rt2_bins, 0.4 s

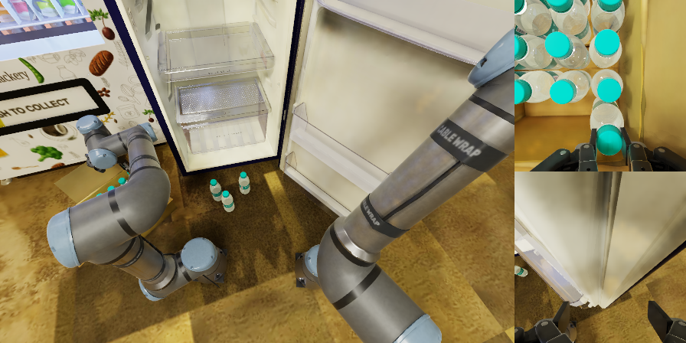R 151 -451 723, 48 1 -88, -1 -100 -2, 88. L 352 610 181, 0 0 -100, 61 79 0, 30. Camera -179 -5 1087, 52 4 -85, 5 -100 -1

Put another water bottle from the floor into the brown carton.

0 128 128 128 128 128 128 0 128 128 124 128 128 128 199
